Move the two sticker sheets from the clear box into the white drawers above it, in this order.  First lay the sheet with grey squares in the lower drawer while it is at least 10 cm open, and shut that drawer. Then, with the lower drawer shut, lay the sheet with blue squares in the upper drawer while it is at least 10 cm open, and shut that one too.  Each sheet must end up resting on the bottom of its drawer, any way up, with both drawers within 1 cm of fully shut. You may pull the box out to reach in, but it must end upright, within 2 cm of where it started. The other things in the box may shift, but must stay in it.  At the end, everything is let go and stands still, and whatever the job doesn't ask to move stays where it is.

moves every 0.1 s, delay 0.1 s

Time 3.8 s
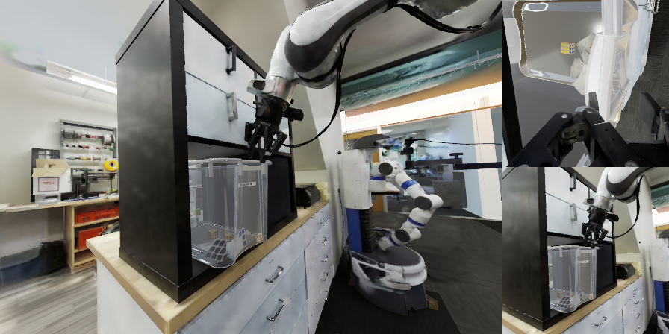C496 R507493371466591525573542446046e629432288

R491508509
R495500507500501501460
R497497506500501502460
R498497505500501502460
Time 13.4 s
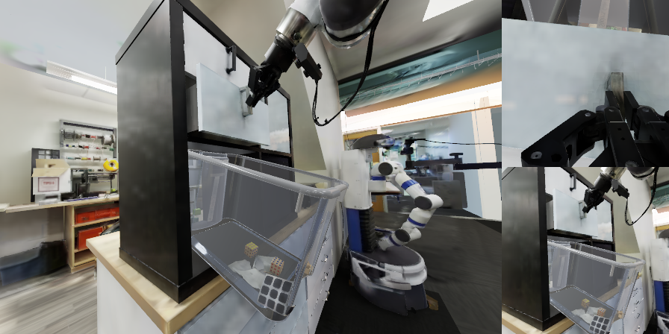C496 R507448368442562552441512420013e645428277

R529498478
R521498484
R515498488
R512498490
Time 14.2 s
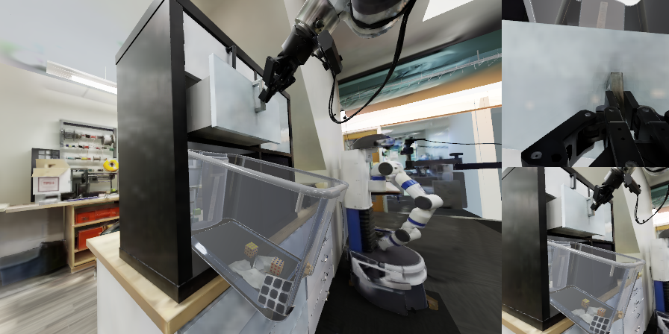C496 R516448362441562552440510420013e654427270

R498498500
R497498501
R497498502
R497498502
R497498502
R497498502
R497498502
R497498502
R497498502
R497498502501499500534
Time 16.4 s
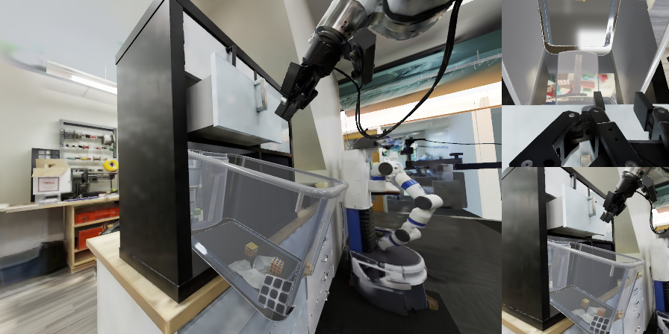C496 R525467347444574538442498418036e663428264

R511587481481496490500
R502585488481495490500
R495583494482494491500
R487578501483493491500
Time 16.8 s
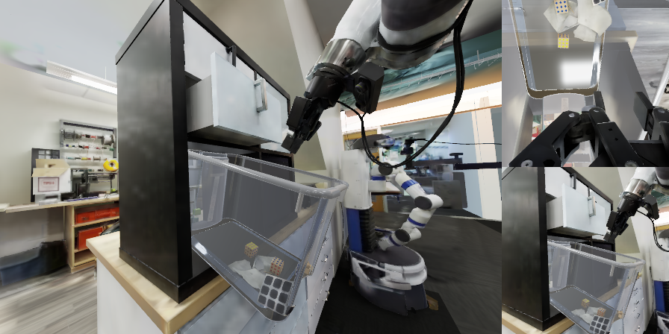C496 R526491342448583520446486417036e660427269

R482575506484493492500
R475568510485493493500
R471563513486493493500
R469560514486494494500
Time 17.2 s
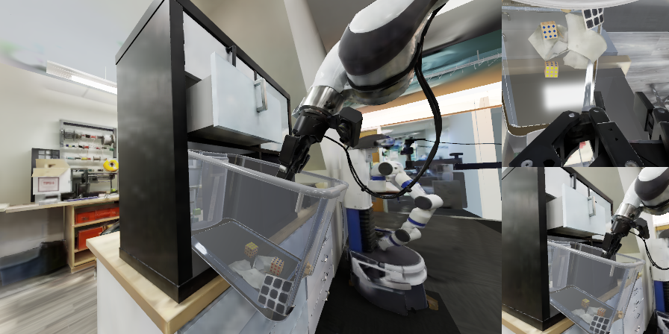C496 R520510345451587504452477416036e648428278

R468557514486494494500
R469556513487496495500
R470555512487497496500
R474555509488498497500
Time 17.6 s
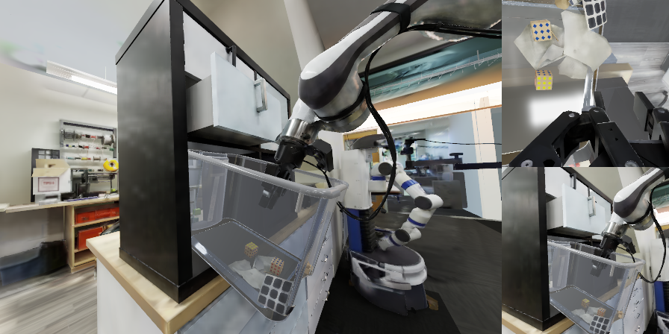C496 R511525350452588493456469416036e632432287

R478556508488499497500
R484557504488499497500
R488557500487499496500
R496556494487497493500
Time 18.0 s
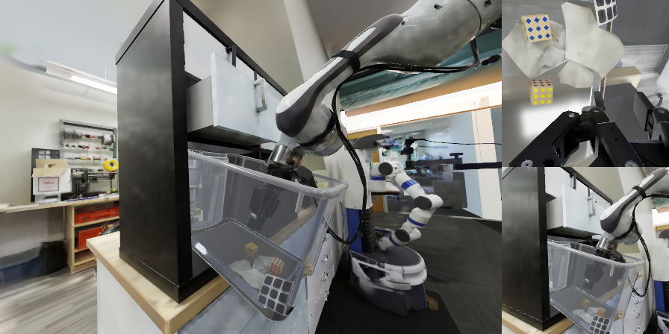C496 R504538354452587487456464418036e621438294

R502555489487495491500
R509548484487493488500
R514542481488491486500
R513528484491493489500
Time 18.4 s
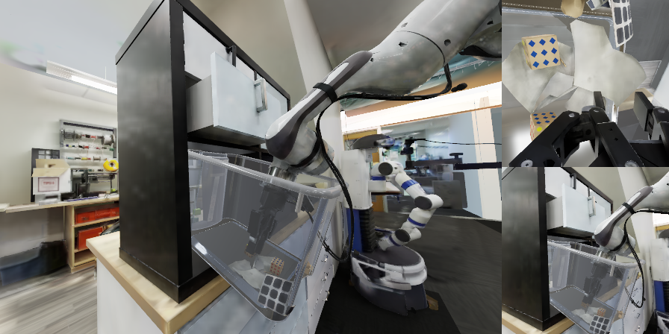C496 R503554353458588476458458419036e612445300

R512518489494495491500
R511510492495497493500
R512507492496498494500
R513507493496499494500
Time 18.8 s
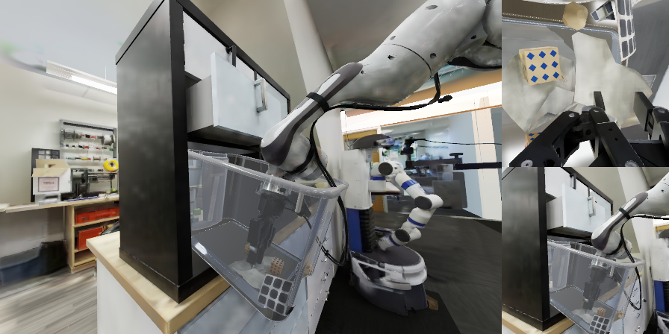C496 R503558352463588471460457419036e609448302

R513508492496499494500
R511507494497500495500
R507505495498501496500
R503503497499502497500
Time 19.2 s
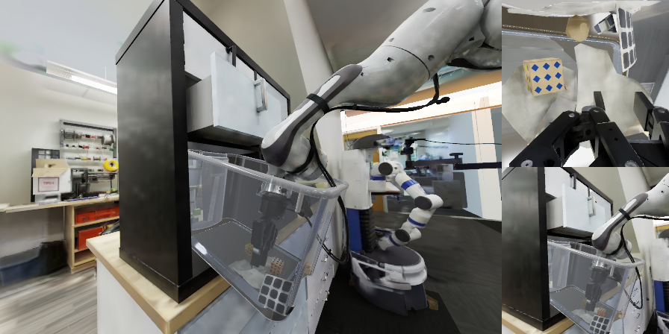C496 R506559351466589469460456419036e609448302

R501501497
hold
hold
hold
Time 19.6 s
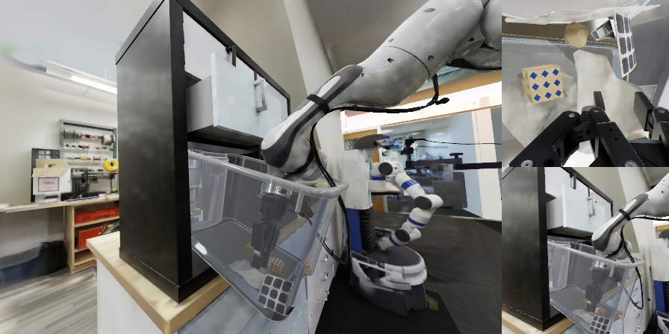C496 R506560350468589468458457420036e609448302

hold
hold
R506504494499495497500
R512508488497491493500
R515511485496488490500
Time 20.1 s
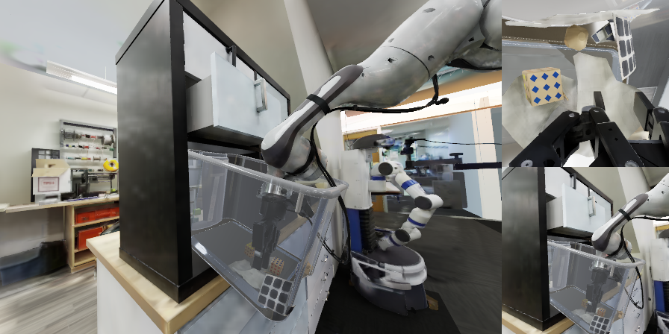C496 R507560349470590467459457420036e609448302

R514512486496488489500
R511512488497489490500
R509511489497489490500
R503508493498492493500
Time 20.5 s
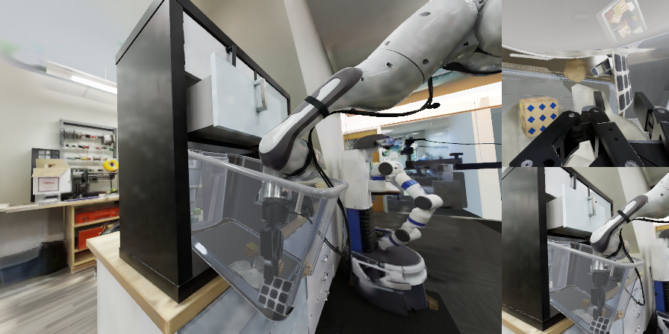C496 R513563344485591461464458417036e608450303

R498504497499496496500
R496502500500498499464
R496501500500499500464
R496500500500499500466
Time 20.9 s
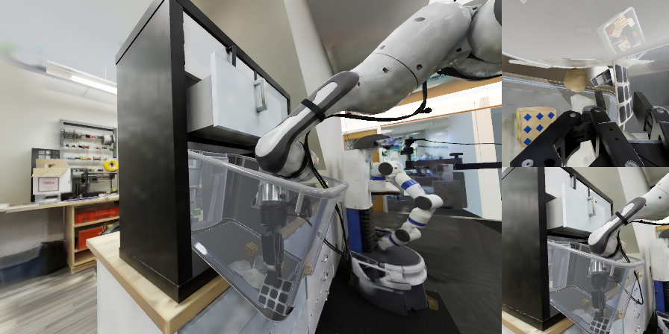C496 R514565342490591459466458416030e606451304

R496500500500499500476
R497500500500499500485
R498501501500500500493
R493500507501504504495
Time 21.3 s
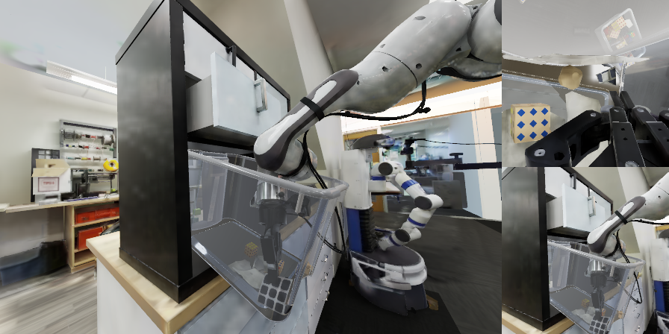C496 R513563341491590458467457416005e606451304

R488497512501509509500
R483491516501512514500
R479485519503515517497
R484479519505514518500
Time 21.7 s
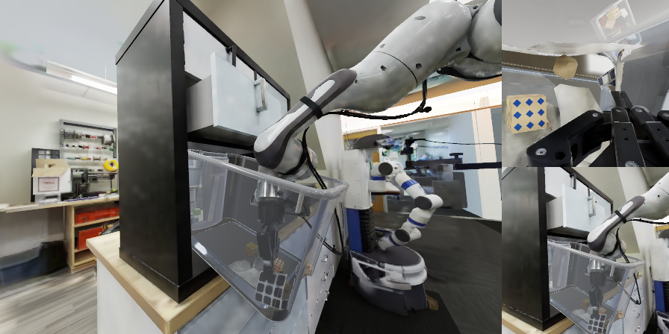C496 R510562343484589458464455418001e606451304

R486472520507513519500
R490462520509511518500
R495456515509508516500
R502457507508506512500
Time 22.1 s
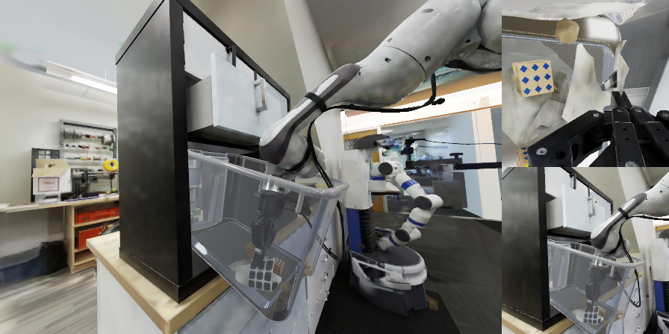C496 R505558349468588465461454420001e609448303

R505460501507504510500
R507471497505503508500
R508482494503502506500
R507491493501501505500
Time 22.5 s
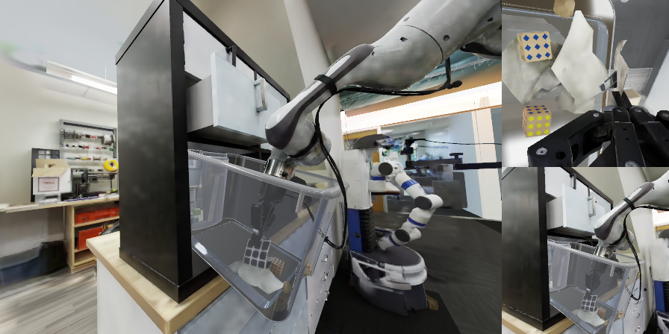C496 R504546353459587473461457419001e614443300

R506495493501501504500
R505496494501500504500
R505495494501500504500
R505495494
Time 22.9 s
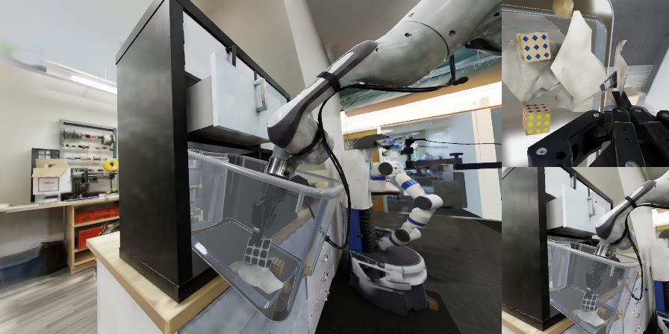C496 R504546352458587474461457419001e615442299

R506496496
R505498498
R503500499
hold
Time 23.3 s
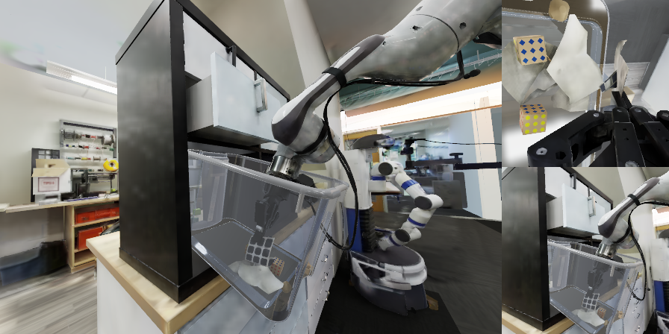C496 R506544351456586474462456419001e618440298

R498502500
R497502501
R497501501
R498501502
R498501502
R498501502
R498501502
R498501502
R502488501501502500500
R506475499502503500500
R513458496504506501500
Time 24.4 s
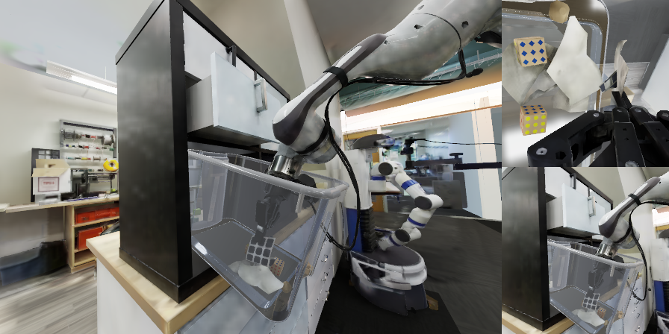C496 R506544351455586475462456418001e619440297

R521444493505508501500
R531434489507509501500
R538430484508510502500
R544427483509512503500
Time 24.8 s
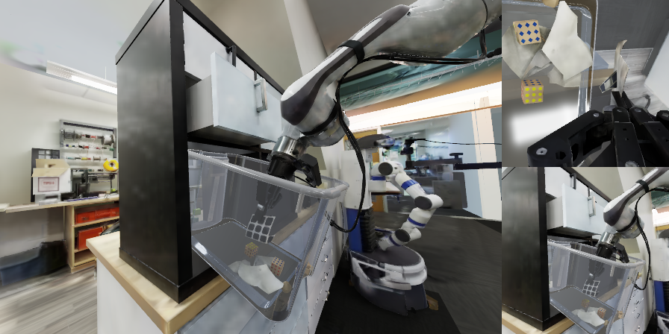C496 R507528352450585482458459419001e627435292

R549426482509514504500
R551425483510514504500
R551425485510514504500
R548426488510513505500
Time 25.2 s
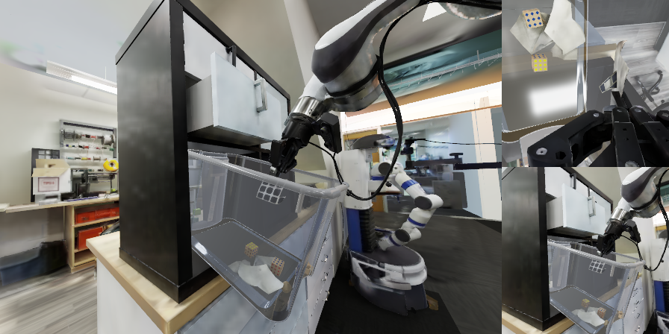C496 R517504350444583497451464421001e644428281

R545427492510512505500
R541428499511510504500
R538428505511510503500
R532429510511509502500
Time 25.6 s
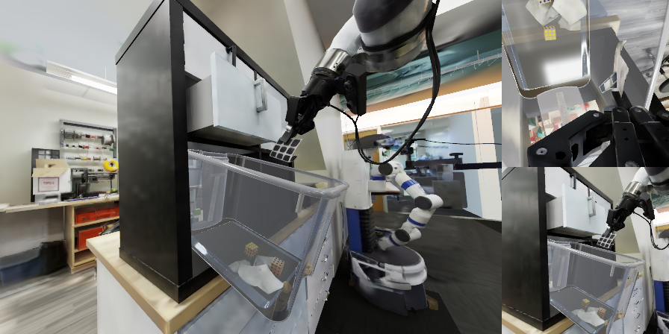C496 R527479349439578512445469422001e660427270

R527429514510508500500
R520429519509506499500
R514428524509505498500
R506430529509504497500
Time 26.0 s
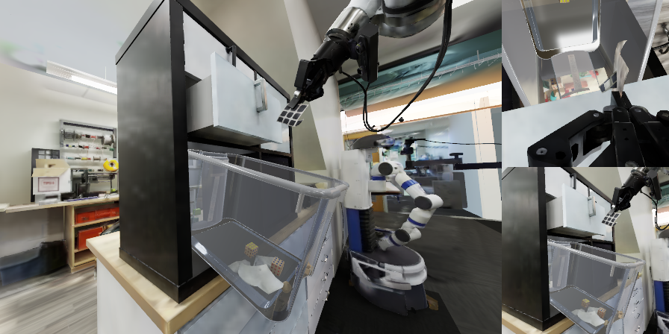C496 R533459352436573524442475422001e667428264

R500433532509503496500
R491438535508502495500
R485443538507502494500
R479449541506501493500
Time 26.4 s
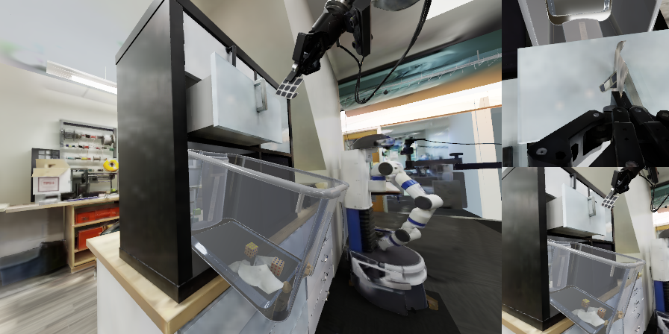C496 R534435361436569534441485421001e663428267

R475453543506501492500
R470460545506500491500
R466465547506500491500
R462477548505500490500
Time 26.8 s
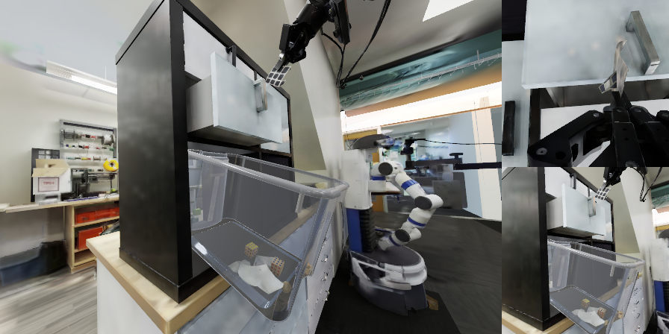C496 R527421370438569538441492420001e651427276

R460486548504500489500
R461501545503500488500
R462513543502500488500
R468524537502500489500
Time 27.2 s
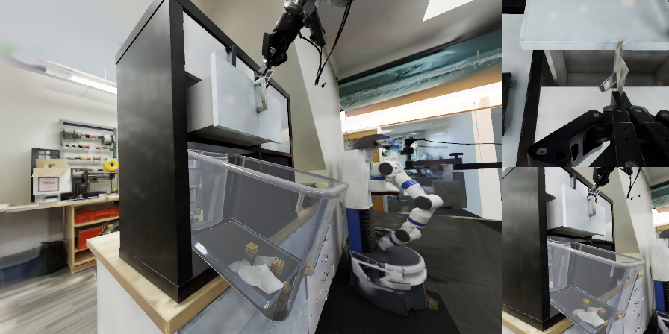C496 R516418381444573539442499419001e634432290

R474531531502500489500
R481534524501500490500
R486534518501500491500
R489532514501500492500
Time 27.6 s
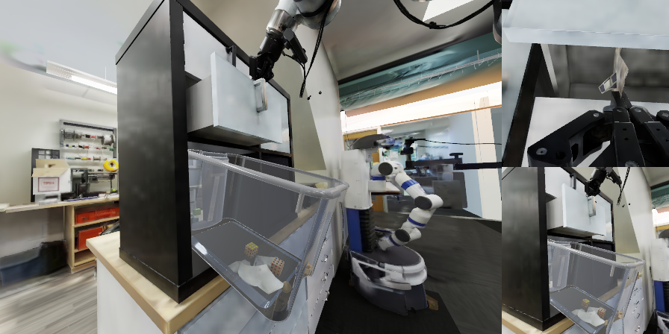C496 R507429390449577539443504418001e622439299

R491531512501500492500
R491529511502501493500
R491527512502501494500
R490525512502501495500
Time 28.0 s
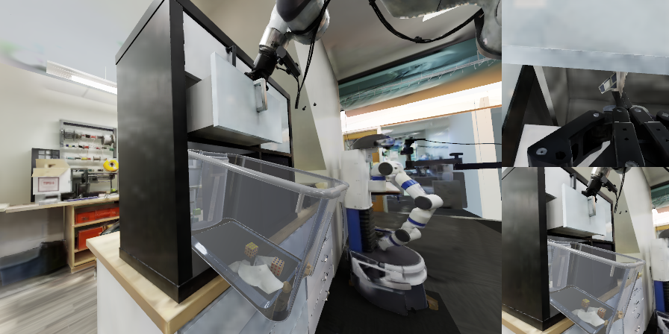C496 R504440393454580537444506418001e618442302

R490523513503501496500
R490521513503501496500
R490519513504501496500
R490518512504501496500
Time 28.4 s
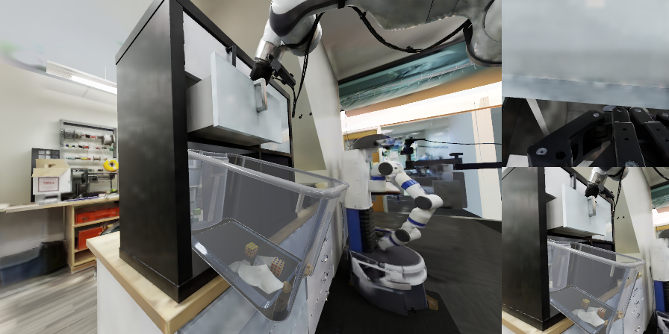C496 R501448396456582536444506417001e616444304

R490516512504501496500
R493510510503501497500
R496503508503501498500
R499498507504501498500
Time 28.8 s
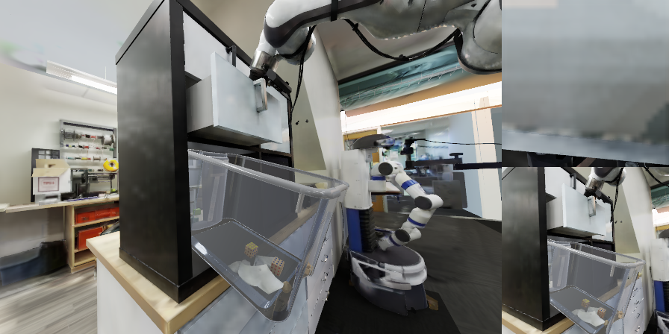C496 R498454398457583536444508417001e613447306

R500496505504501498500
R501496505504501498500
R501497505503501498500
R500498504503501499518
